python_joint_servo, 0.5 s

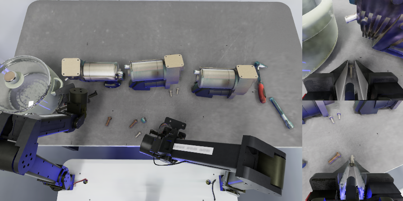R joints 70 96 47 -43 40 91, 188 -110 43, 57 -24 -78, -36 -93 3, 10. L joints -11 96 27 23 -29 -27, 351 312 15, 67 35 -65, 45 -89 -1, 21. Camera 9 -13 861, 35 0 -94, 0 -100 0
right.servo_j([1.230, 1.670, 0.825, -0.755, 0.701, 1.582])
right.gripper.move(0.010)
left.servo_j([-0.184, 1.672, 0.468, 0.403, -0.510, -0.467])
left.gripper.move(0.021)

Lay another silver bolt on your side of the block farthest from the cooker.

right.servo_j([0.949, 1.330, 0.516, -0.447, 0.673, 1.084])
right.gripper.move(0.000)
